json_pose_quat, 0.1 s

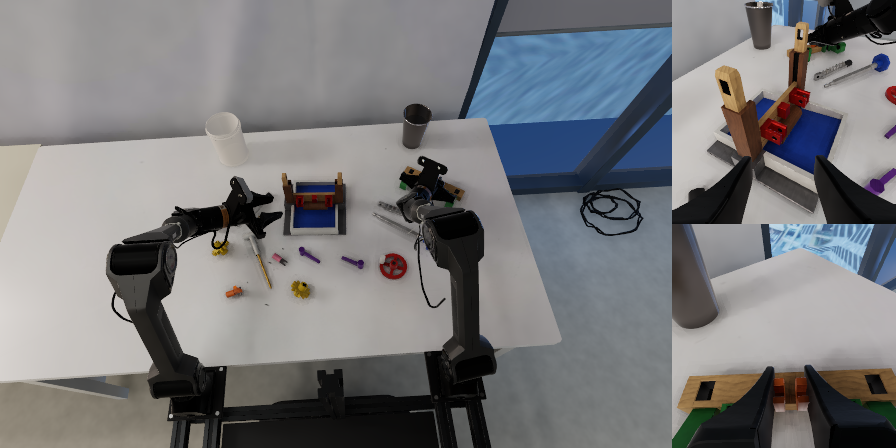R 535 -341 42, 72 -49 -49, -56 -83 -1, 22. L 429 122 104, 40 -80 -44, -90 -44 -1, 50. Camera -124 -39 979, 49 0 -87, -5 -100 -3
{"right": {"position": [0.535, -0.341, 0.042], "rotation": [0.146, 0.825, -0.256, 0.482], "gripper": 0.022}, "left": {"position": [0.429, 0.122, 0.104], "rotation": [0.274, 0.720, -0.451, 0.450], "gripper": 0.050}}

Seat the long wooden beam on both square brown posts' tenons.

{"right": {"position": [0.533, -0.341, 0.074], "rotation": [0.146, 0.825, -0.257, 0.481], "gripper": 0.000}, "left": {"rotation": [0.273, 0.719, -0.452, 0.451]}}
